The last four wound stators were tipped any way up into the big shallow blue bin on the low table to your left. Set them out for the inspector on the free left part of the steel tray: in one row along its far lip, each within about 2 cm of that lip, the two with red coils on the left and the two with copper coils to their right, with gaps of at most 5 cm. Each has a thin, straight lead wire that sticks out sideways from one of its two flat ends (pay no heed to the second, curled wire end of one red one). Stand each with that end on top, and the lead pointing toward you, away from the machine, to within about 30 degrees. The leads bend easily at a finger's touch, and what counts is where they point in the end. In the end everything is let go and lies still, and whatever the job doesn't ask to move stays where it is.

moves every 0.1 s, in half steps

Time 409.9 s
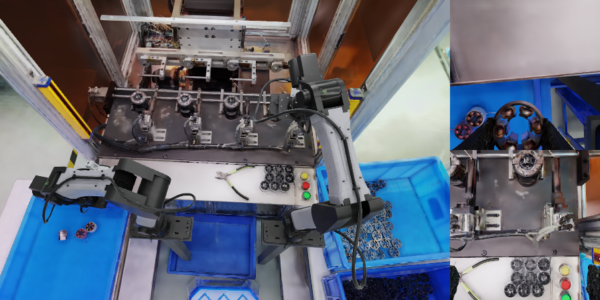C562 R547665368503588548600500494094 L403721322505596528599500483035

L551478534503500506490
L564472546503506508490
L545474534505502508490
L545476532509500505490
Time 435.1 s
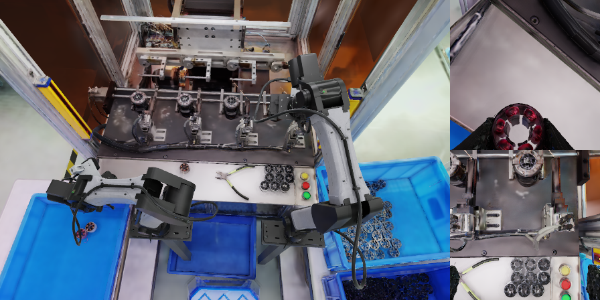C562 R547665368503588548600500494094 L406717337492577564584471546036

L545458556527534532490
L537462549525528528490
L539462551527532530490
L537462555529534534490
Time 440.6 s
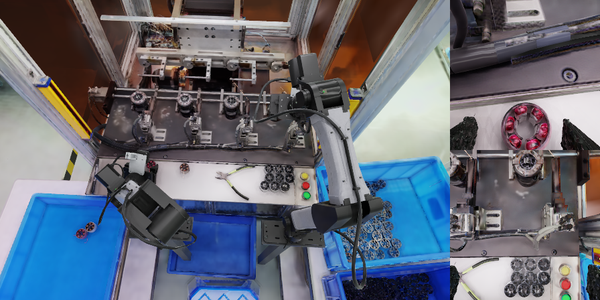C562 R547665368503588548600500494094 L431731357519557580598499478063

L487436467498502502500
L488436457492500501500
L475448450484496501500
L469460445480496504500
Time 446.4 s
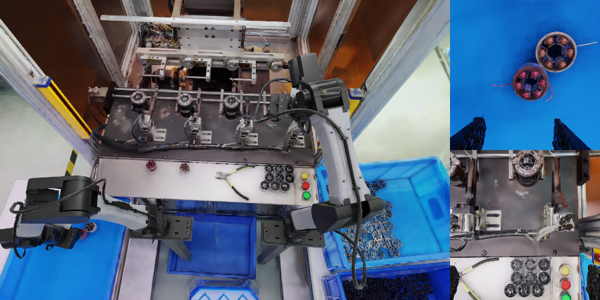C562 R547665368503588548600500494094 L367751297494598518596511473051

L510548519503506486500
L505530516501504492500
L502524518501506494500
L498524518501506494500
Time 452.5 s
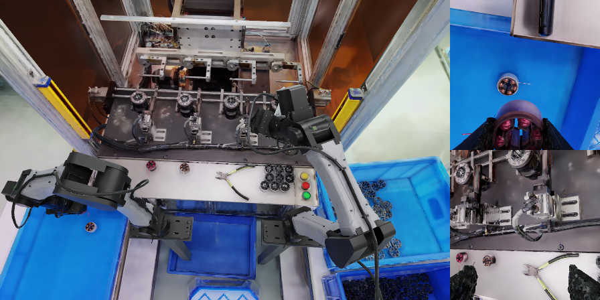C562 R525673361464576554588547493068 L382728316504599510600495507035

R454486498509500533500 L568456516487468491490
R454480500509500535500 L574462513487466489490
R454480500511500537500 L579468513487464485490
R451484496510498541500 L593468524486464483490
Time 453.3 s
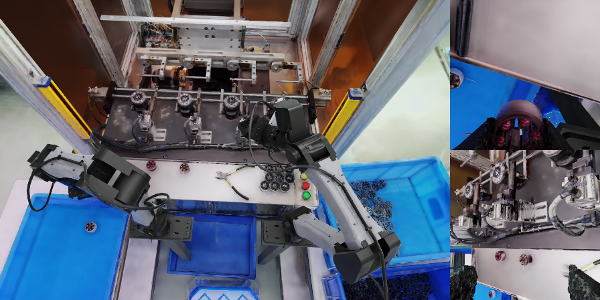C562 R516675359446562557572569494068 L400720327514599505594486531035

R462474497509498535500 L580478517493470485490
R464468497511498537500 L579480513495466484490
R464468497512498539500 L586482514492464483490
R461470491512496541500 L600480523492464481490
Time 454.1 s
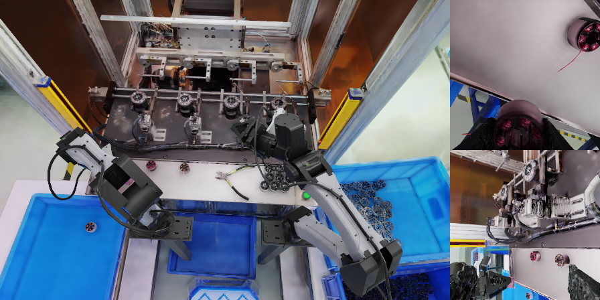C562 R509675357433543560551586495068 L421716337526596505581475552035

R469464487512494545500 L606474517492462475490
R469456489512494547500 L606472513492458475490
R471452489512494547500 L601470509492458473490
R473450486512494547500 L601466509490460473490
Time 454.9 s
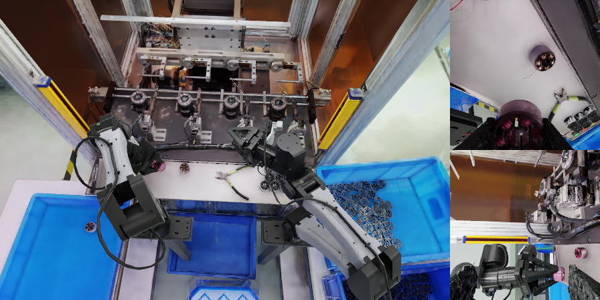C562 R504674353422516561518598498068 L449708345545589509557463573035

R486446481514496549500 L587446504487462469490
R490442479514496549500 L583438507489464469490
R496440480514498549500 L579428511491464469490
R500440482514500549500 L576420515491466469490
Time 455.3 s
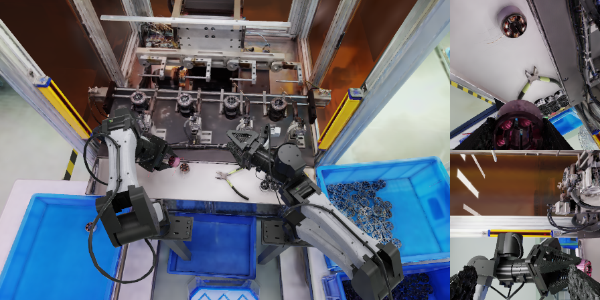C562 R502672351419502559502600499068 L460702346555583510544461581035

R504440482512500547500 L574414513491468469490
R508440479512500547500 L569412512489470467490
R512440479512500549500 L569410512489470467490
R511446483512500539500 L549430508492476475490
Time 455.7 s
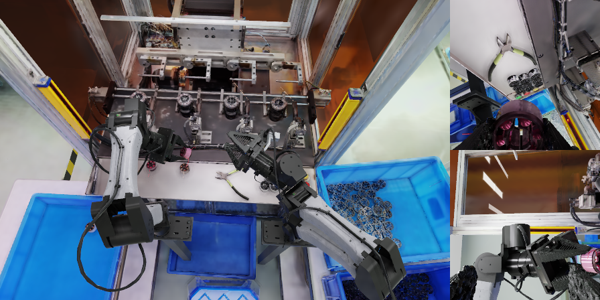C562 R501669348420486558483599501068 L472691349565575512527463589035

R513450483509500537500 L547426506492478475490
R515452483509500535500 L547418510492478475490
R514460481507500535500 L555404513492480473490
R515468485507500530500 L545422510496484476490
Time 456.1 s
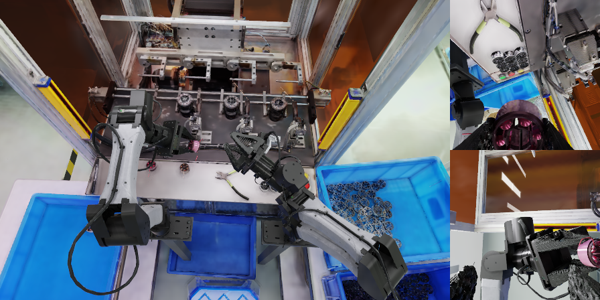C562 R502666346422475557471596502068 L478682350571569512516467593035

R513468489506500524500 L543422510492482475490
R511470493506502518500 L543422510490482475490
R509476493505500512500 L545412514492484475490
R508482495505500510500 L541420514494486476490
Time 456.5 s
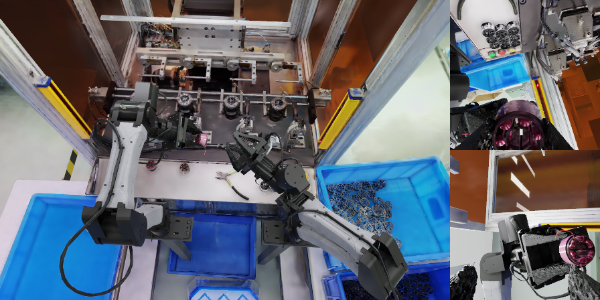C562 R503664345423471557466594503068 L484674350576564512508473596035

R506484495505500508500 L533432515492488479490
R504488496505500506500 L529440511494490480490
R504492498 L525442510498492482490
L523448508501494484490
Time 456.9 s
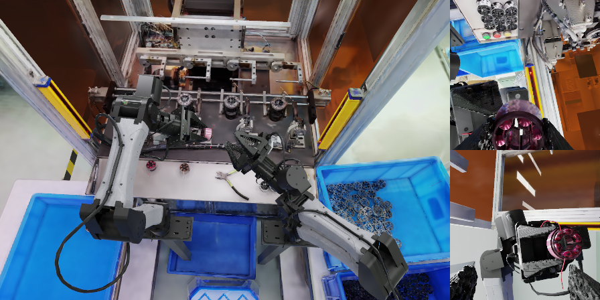C562 R504662345424467556463593505068 L488667351580560511501481598035

L519450508505496486490
L519454508505496488490
L517456509507496487490
L517456507507498487490
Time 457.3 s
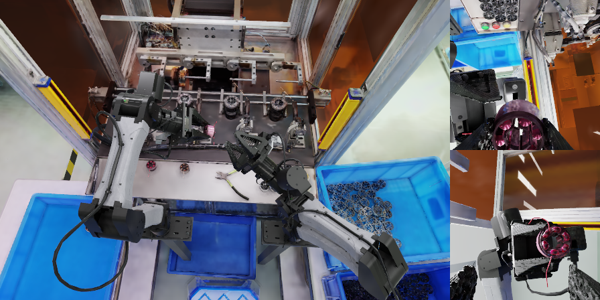C562 R504662345424466556463593506068 L490665351581558510499485599035

L517456509507498487490
L515460507509498489490
L511466507511500491490
L509468505513500491490
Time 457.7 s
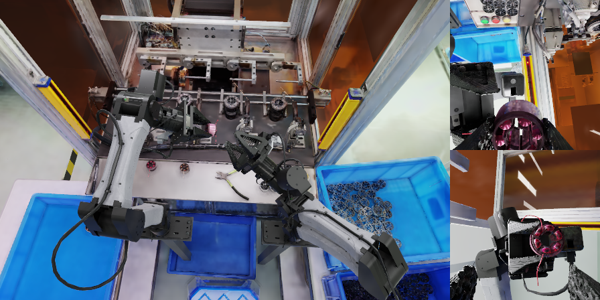C562 R504662345424466556463593506068 L491663352582557510497487599035

L507470505513500493490
L507470505513500493490
L507470505515500493490
L506474503513500493490
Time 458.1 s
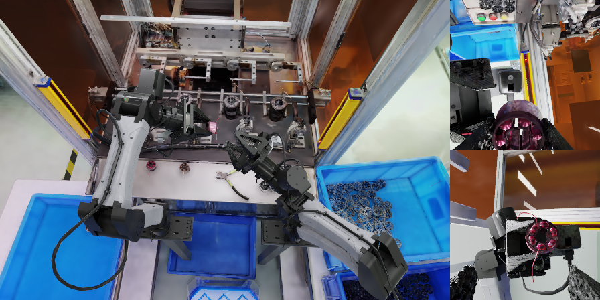C562 R504662345424466556463593506068 L491661353583555511496485599035

L504480502512500495490
L502484498508500497490
L500490496
L500496498
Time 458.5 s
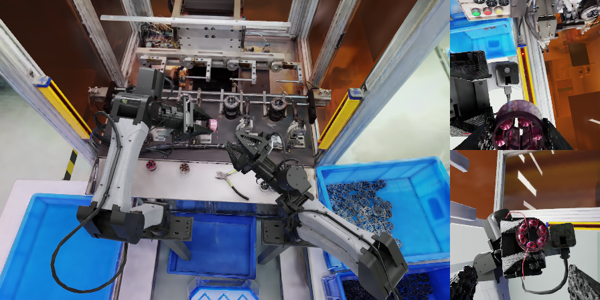C562 R504662345424466556463593506068 L492659353584553513496481598035

hold
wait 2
R481494512496498498500
R466488523493496495500
R457480530493496495500
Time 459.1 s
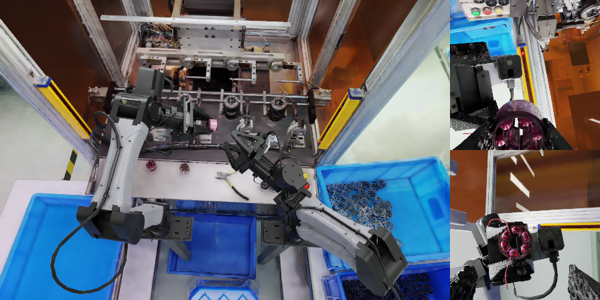C562 R501665348423472557467594501068 L492659353584553514496481598035

R464458523500496500500
R469456515502496502500
R475458512
R477464512502496504500
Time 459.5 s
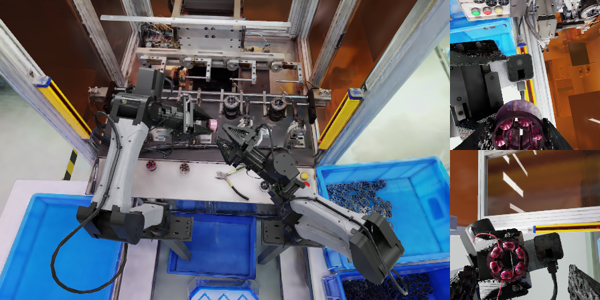C562 R495664351421476556469595497068 L492659353584553513496481598035

R481468512
R483462508505498506500
R482458506505498506500
R482456506505496506500
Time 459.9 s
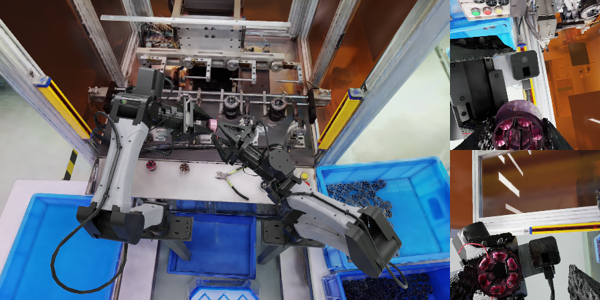C562 R493663352420478556470595496068 L492659353584553513496481598035

R487460507505498506500
R490468505
R492472503
R494472501505498506500
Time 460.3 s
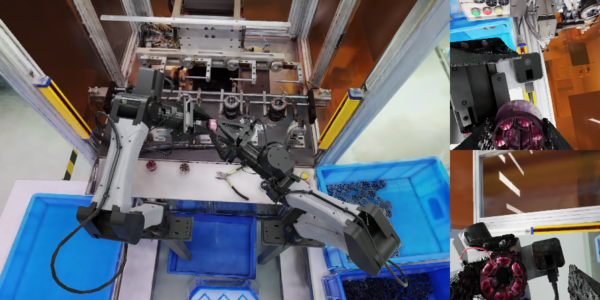C562 R492663353420478556470595496068 L492659353584553513496481598035

R494470501505498506500
R496468500505498506500
R496468498505498506500
R496472498504498504500
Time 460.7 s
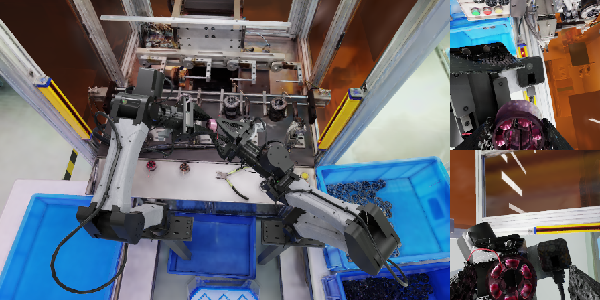C562 R492661354420476556469595496068 L492659353584553513496481598035

R498486498
R498496498
hold
hold
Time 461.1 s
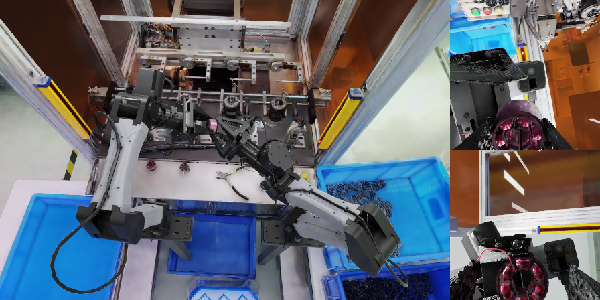C562 R492659354421475555468595497068 L492659353584553513496481598035

R498502500500500500460
R498502500500500500460
R498502500500500500475
R500500500500500500489
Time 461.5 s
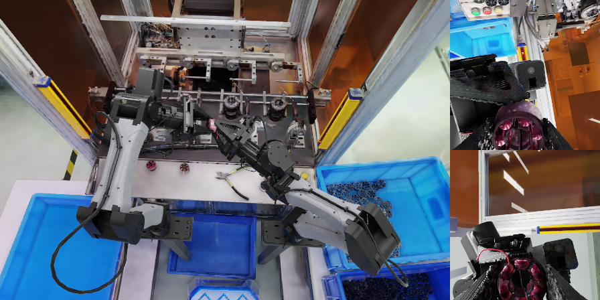C562 R492659354420475555468595497035 L492659353584553514496481598035

R500502500500500500489
R500500500500500500489
L500502500500500500537
L500502500500500500537
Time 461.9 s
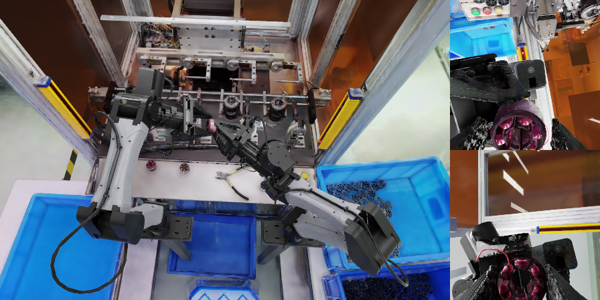C562 R491659354420476555469595497035 L492659353584553514496481598059

L500502500500500500523
R502496498
R502494498
R502496498
R502494498 L482496500504492500500
R502496498 L466488501508484499500
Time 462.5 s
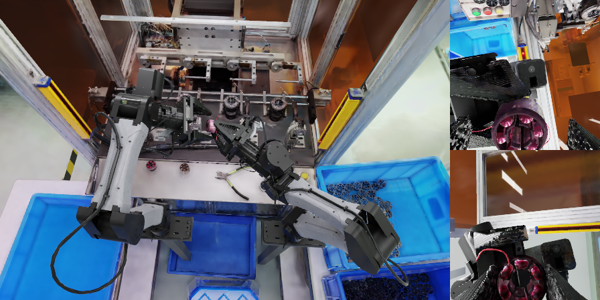C562 R491660354420476555469595496035 L491659352584553514495481598071

R502496498 L440482499516470501500
R502496498 L423480497520462500500
R502496498 L413498498515458507500
R502496498 L414516500509460513500
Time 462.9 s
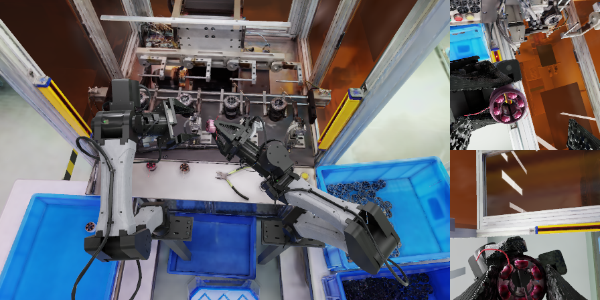C562 R491660354420476555469595496035 L479655353578550538475470592071

R502496498 L438526500501472512500
R502496498 L440544499493476517500
R502496498 L438556498490476519500
R502496498 L436558498490474521500
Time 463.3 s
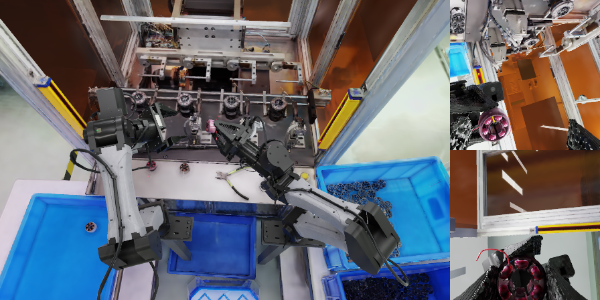C562 R491659353420476555469595496035 L469661354568555548463469588071

R492504499501500494490 L435564494488476523500
R482512500503502488490 L435568492486478523500
R474520502502502482490 L433572492484478524500
R466528507503504472490 L433576488480478526492
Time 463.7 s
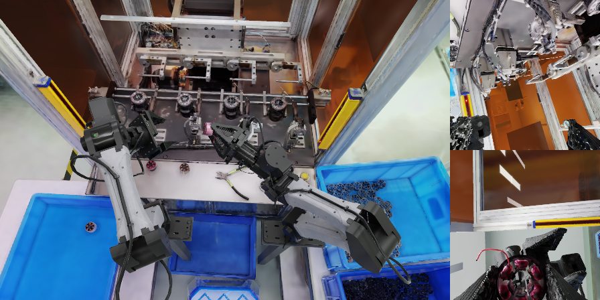C562 R489660351418477553472596497035 L460671354556564553455470584069

R461538514503508464490 L432576482480480526492
R457548516502510460490 L430576480480480528495
R469546517501510466490 L448554483484486522500
R474550520501510464490 L450554478484488522500
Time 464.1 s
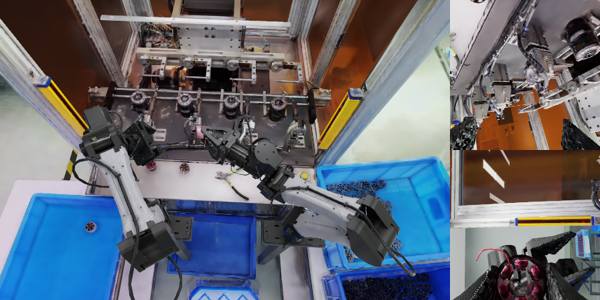C562 R483663351416487552484599499035 L451680353544573552450472582063

R474550518503510462490 L444556477484486522500
R463550515504508459490 L431570472478482524500
R473542514503508466490 L448552477484488520500
R475546516503508464490 L446548475484490522500
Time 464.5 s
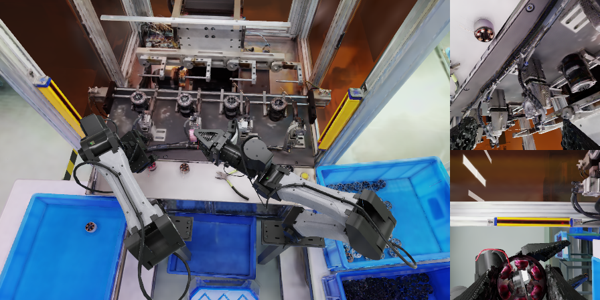C562 R478667351415498553498600500035 L444689349534580549445475580063

R476548518505508461490 L439552471484488524500
R467552515504508457490 L427562466480484526500
R477546514503506466490 L443548473484490522500
R479548514503508464490 L439542471484490522500
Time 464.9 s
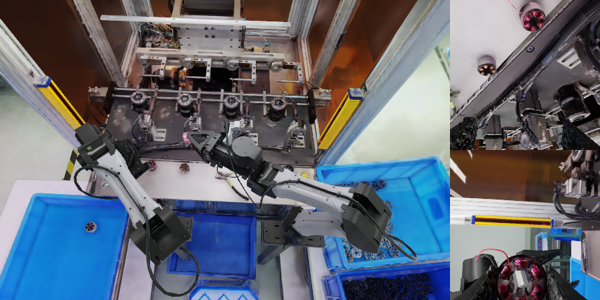C562 R474672351416509553512599502035 L436697346524586544441477577063

R479548516505508461490 L435546466482488524500
R471550515506506457490 L424556457478484524500
R479544514505506465490 L441544467482490520500
R483548514505506463490 L438540463482490520500
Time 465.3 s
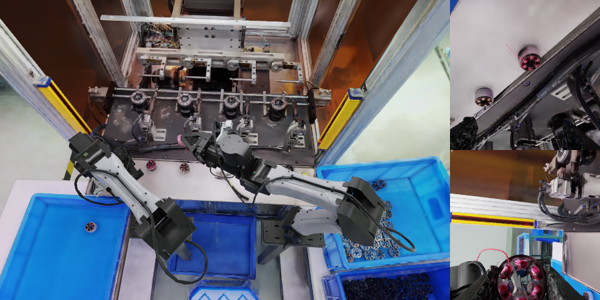C562 R469675351418519554525597504035 L428703341514591540437477574063

R481550512505506461490 L432542460480490522500
R473552508504506457490 L421550449476484522500
R483544510505506463490 L440538459480490518500
R487548509505506461490 L436534458478490518500
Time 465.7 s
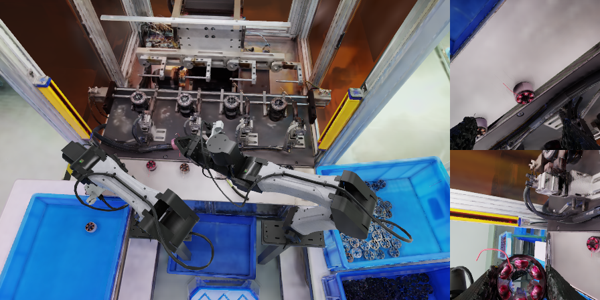C562 R465679350420528553536593505035 L420708336504594535433477571063

R487550509506508459490 L431536452478488520500
R478554506506506455490 L420542441474482520500
R486548505505506461490 L439532451478488518500
R491550509505506461490 L436532454478488518500
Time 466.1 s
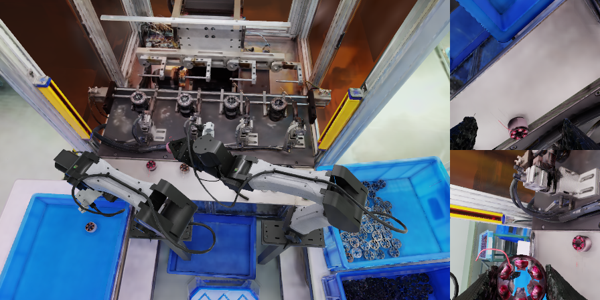C562 R461683349426539554550587507035 L411713330495596526429478567063

R491552509506508457490 L429534448476486518500
R482556506506506453490 L418540439474480518500
R492550505507506461490 L435530452477486514500
R499554508506506459490 L434530454475486516500
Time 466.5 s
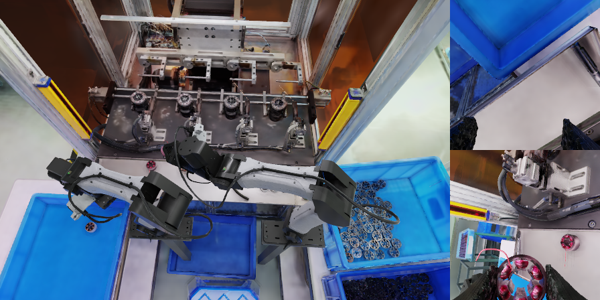C562 R457686348431547555561579508035 L402718325487598518425479563063

R499558512506508455490 L429536452474486518500
R489562511508506451490 L421546443472480519500
R489568511507506449490 L417554443470478519500
R497574514509506447490 L413556450468476521500
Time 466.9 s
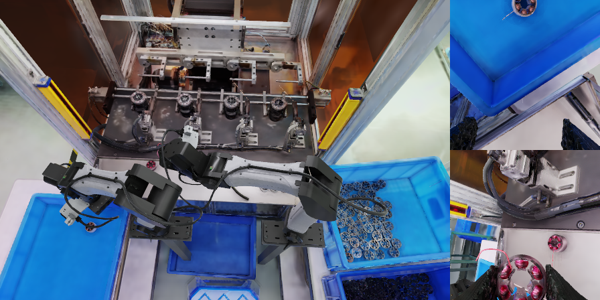C562 R452691349439555557572569509035 L393726320481598506422481559063

R502576518509506445490 L413558454468476523500
R504578520509506445490 L420564459468472523500
R506578522509504445490 L425568465468472525500
R508580521509504445490 L431570468468470525500
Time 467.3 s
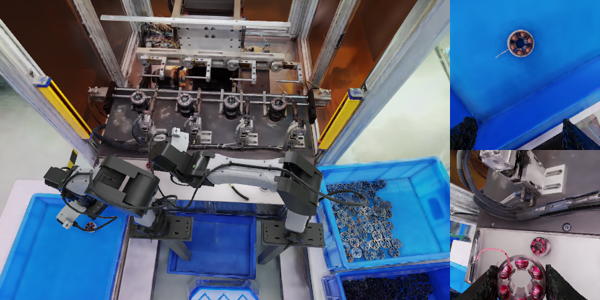C562 R448699350450563559583555511035 L384738316475597491417484554063

R510590525509504441490 L439572471470472521500
R513596529508504437490 L447574471469472517500
R518588524507504443490 L457558472475476514500
R524596526507502439490 L470530475481484514500
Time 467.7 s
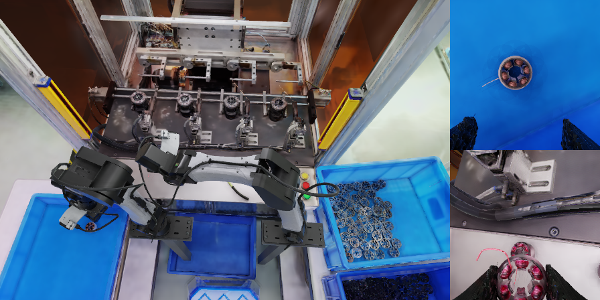C562 R445708353463570560591539511035 L378749313472594478413485546063

R529600528506502437490 L480508484487492509500
R528588526507502443490 L491504485488494505500
R536592521503502446490 L496504482488494503500
R544584518503502449490 L498506482488494501500
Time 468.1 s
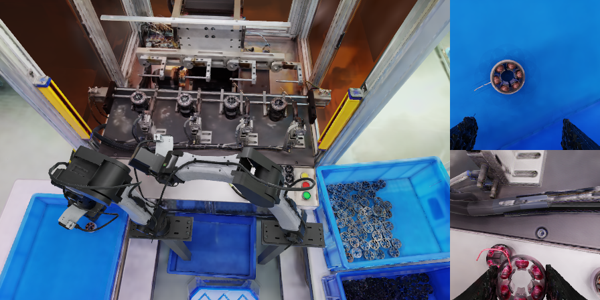C562 R443718356474575561596523512035 L377749313470593477413483546063

R540578519504502453490 L498506482488496501500
R540574517504502455490 L501504484490496499500
R541560514503502462490 L499500490494498501500
R541554512503502466490 L497498494
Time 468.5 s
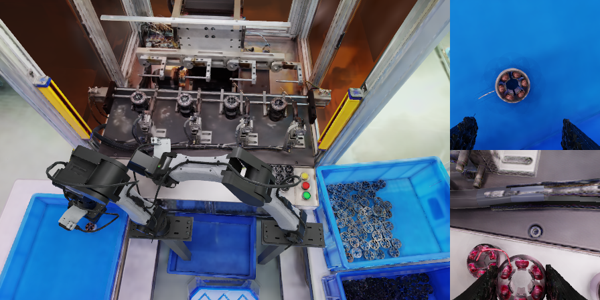C562 R443724356480577560598515513035 L377750312470592473412485545063

R541550512503502468490
R539552513503502468490
R539556513501502468490
R539554511501502468490
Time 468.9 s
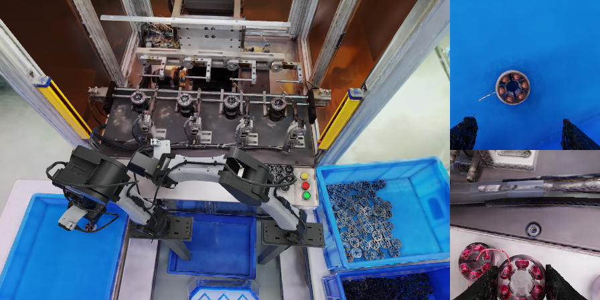C562 R443727356482578560598513514035 L377750311470591472412485545063

R541552510501502468490
R541550508501502468490
R541546508501504470490
R541542508503504472490
